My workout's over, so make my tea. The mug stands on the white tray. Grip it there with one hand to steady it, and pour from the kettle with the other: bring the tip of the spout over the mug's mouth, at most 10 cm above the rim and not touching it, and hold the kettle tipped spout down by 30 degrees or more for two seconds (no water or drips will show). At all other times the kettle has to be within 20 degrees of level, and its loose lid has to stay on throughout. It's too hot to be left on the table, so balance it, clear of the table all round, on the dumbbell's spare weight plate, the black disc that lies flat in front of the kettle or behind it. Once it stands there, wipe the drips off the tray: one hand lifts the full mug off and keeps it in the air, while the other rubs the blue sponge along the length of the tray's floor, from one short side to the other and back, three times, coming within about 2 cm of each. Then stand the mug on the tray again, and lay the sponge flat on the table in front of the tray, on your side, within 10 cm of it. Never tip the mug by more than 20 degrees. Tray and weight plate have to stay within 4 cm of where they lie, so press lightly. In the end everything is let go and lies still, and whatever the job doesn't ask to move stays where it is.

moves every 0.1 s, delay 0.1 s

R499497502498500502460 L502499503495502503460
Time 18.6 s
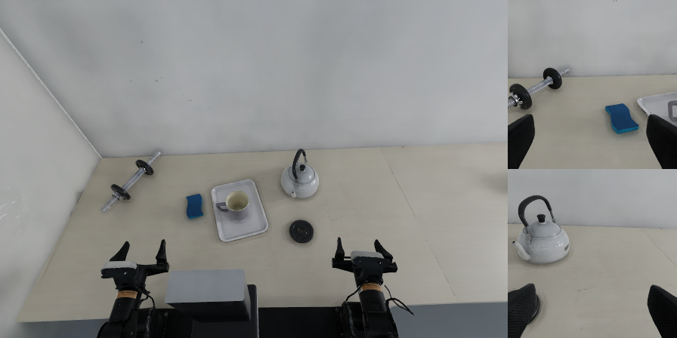C552 R571674318513525596599493489093 L410669317494514599600504506092

R498493504496500504460 L505498506490504506460
R495485509492501509460 L508497509485507509460
R492478513489501513471 L509497511483508511480
R490474518486501516484 L510498513482510511493
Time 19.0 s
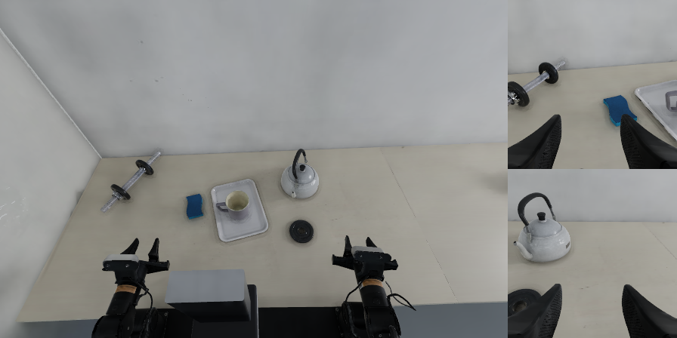C552 R570669320511536593599502488040 L412668319499529596599512498046

R488475522485501516495 L511499514481510511500
R487478527484500516500 L513500515482512510500
R485480531485500517500 L513501516482513510500
R484483536486499517500 L514503518483514508500
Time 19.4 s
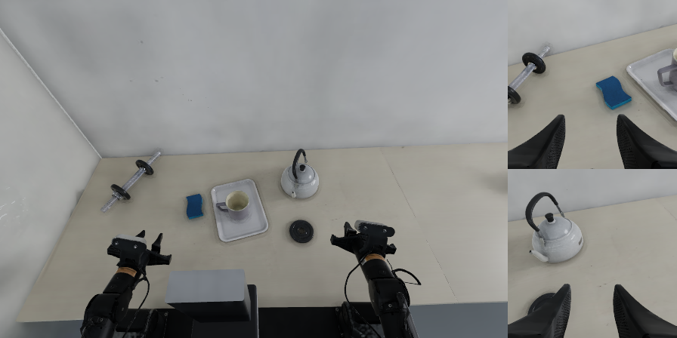C552 R566662328504551586598515486038 L415667324504546589596522484046

R484485538486499517500 L516503518484515506500
R489490529490499512500 L513502514489512503500
R489493530491498511500 L513503514490511502500
R488495534491498512500 L514504515489512503500
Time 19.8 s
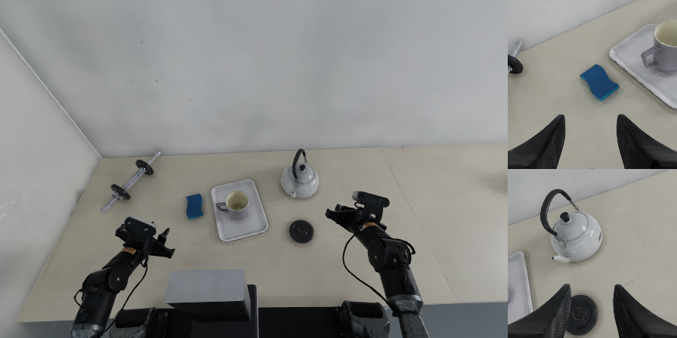C552 R560659339493563577594530484038 L420668329514560579590525465046

R489495532492498511500 L512504514490510502500
R489496534492498512500 L513505515490511502500
R489499537491498513500 L515506516490512502500
R489498536493498512500 L515506516491512502500
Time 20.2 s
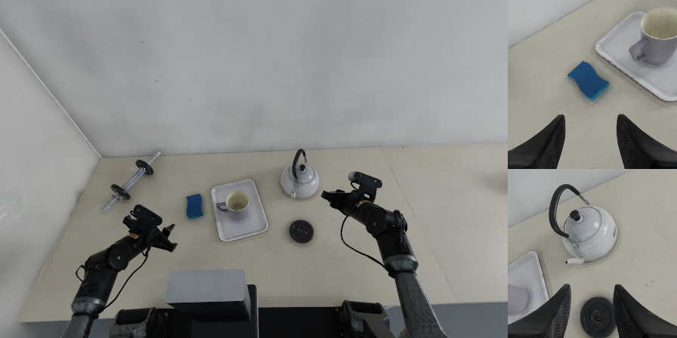C552 R556658350484569570590540482038 L423669334520567571586524454046

R489500538493497513500 L516507516491513501500
R490502540493497513500 L517508516491514500500
R490502540494497513500 L518508516491514500500
R490505540494497513500 L518509517492514499500
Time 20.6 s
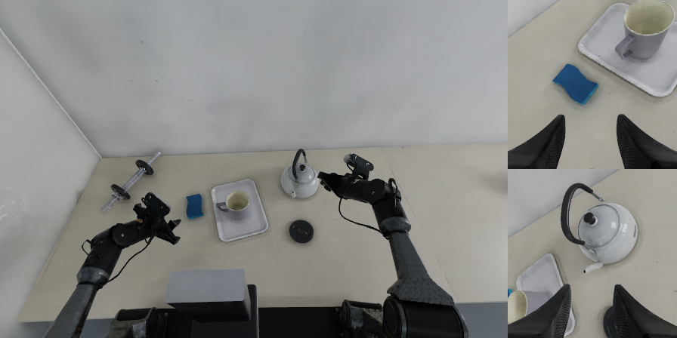C552 R552659362472572564584551480038 L427671340528574561577521439046

R490506541495497514500 L518510517492514499500
R491507541495497514500 L519510517493514498500
R491509541495497514500 L519511516493515498500
R492511541496497514500 L520512516493515497500
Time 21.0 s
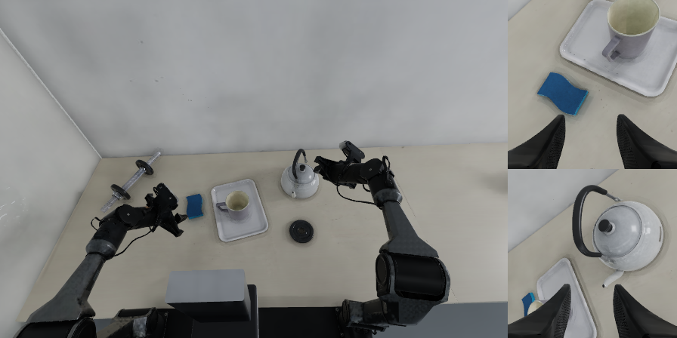C552 R549662376459571558576562478038 L431674346536578550567516428046

R493512540496496515500 L520513516493515497500
R494514540497496515500 L521514517494516496500
R494515540498497515500 L522516517494517495500
R495514536498497514500 L521515515495516495500
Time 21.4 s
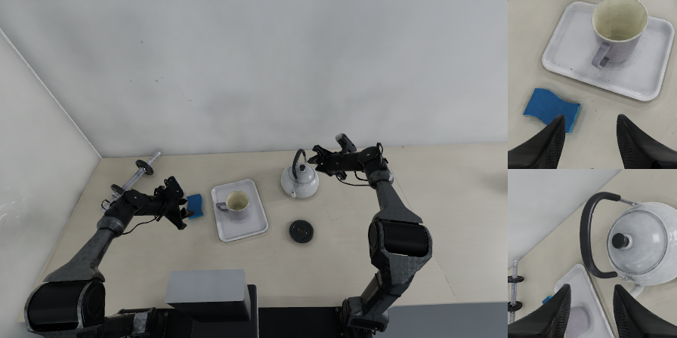C552 R546669391445565553564573476038 L437679354546580538553510416046

R496512530499497512500 L522516514495515494500
R497510523499497510500 L521515513496515494500
R498507519500498508500 L520514512496513494500
R498505514500498506500 L517511509497511495500
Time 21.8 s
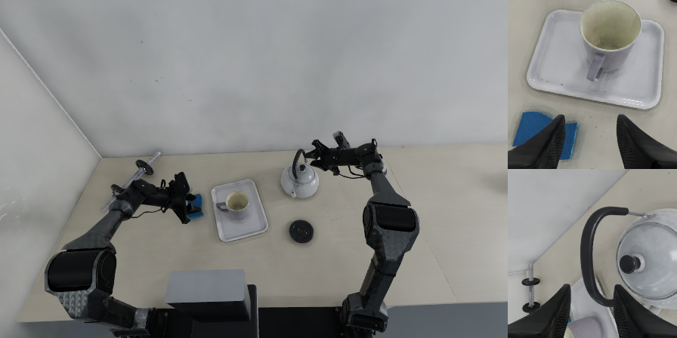C552 R544673398439561550557578475038 L441684359554579529542505409046

R499502510501498505500 L515509506497509496500
R500500506501499503500 L513508504498508496500
R500499505 L512507503498507496500
R500499504501499502500 L511506503498506496500
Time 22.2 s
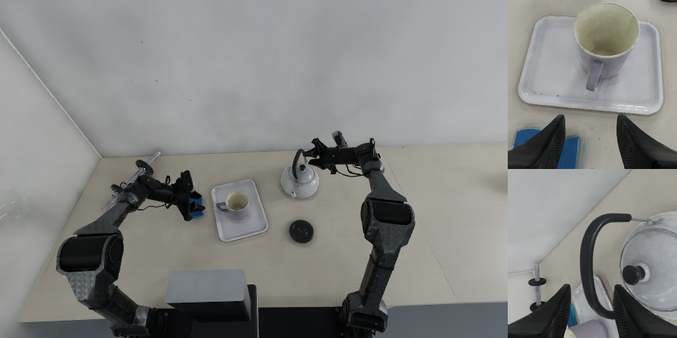C552 R544674401436559550554580475038 L444687361558578523534503406046

R500499504 L511506503497506496500
R500500504 L511506503497506496500
R500500504501499502500 L511505502497505496500
R500499502 L509503500498504497500
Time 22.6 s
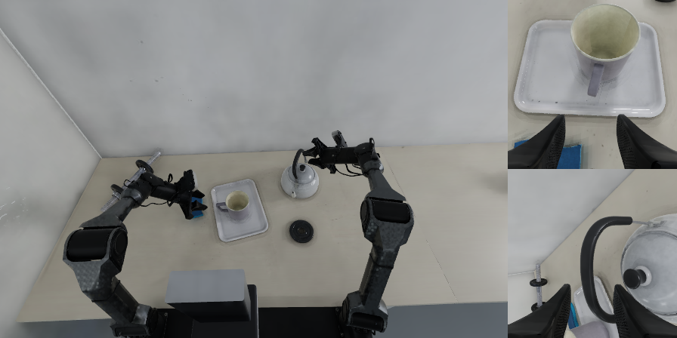C552 R544675402436558550553581475038 L446689363560577520530502405046

R501499501 L507502499498503497500
R501498501 L506501498498502497500
L506501498498501497500
L505500498498501498500
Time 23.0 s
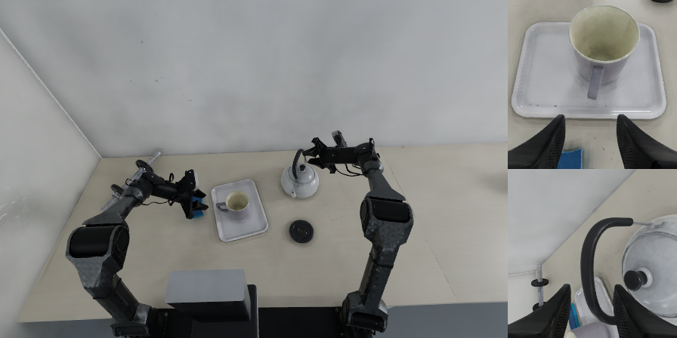C552 R544675402435557550553581475038 L446689363561577519528502404046

L505500498
L505501497
L505501497
L505501497
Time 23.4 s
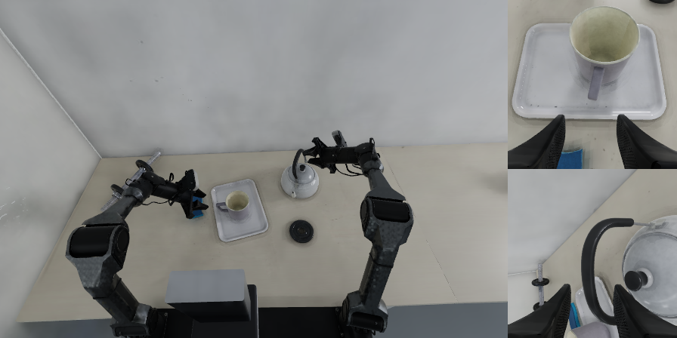C552 R544674402435557550552582475038 L446689364561577519528502404046

L505501497
L505501497
L505501497
L504501498
